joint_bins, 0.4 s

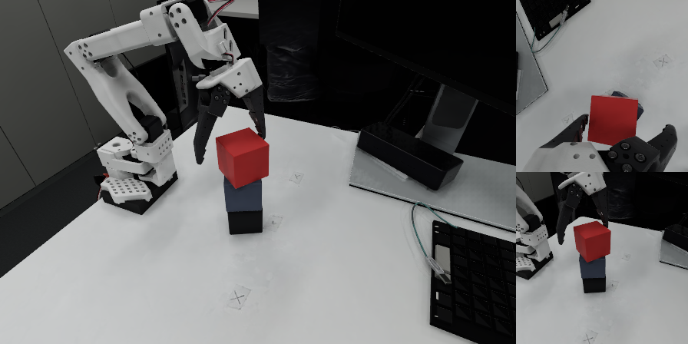R joints -4 -31 16 80 -125, 186 8 147, 44 4 -90, -49 -83 -27, 78. Camera 326 -288 353, -31 72 -62, 92 39 -1

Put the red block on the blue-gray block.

125 129 88 156 128 176
